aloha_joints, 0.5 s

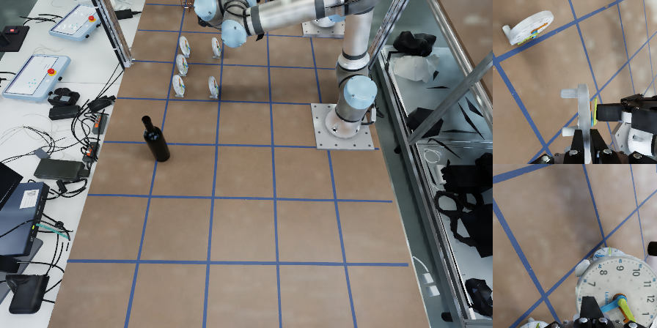R joints 94 -89 133 -161 -53 -141, 451 -38 191, 30 64 -71, 30 64 70, 0. L joints -93 -105 -96 -90 49 28, 487 39 231, -30 -64 -71, -29 -65 70, 10. Camera 449 1126 1008, -3 -48 -88, -100 -2 4
[-1.631, -1.834, -1.667, -1.568, 0.858, 0.494, 0.11, 1.641, -1.545, 2.321, -2.817, -0.923, -2.470, 0.00]

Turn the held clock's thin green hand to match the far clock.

[-1.631, -1.834, -1.667, -1.568, 0.858, 0.494, 0.00, 1.644, -1.510, 2.225, -2.759, -0.924, -2.466, 0.00]
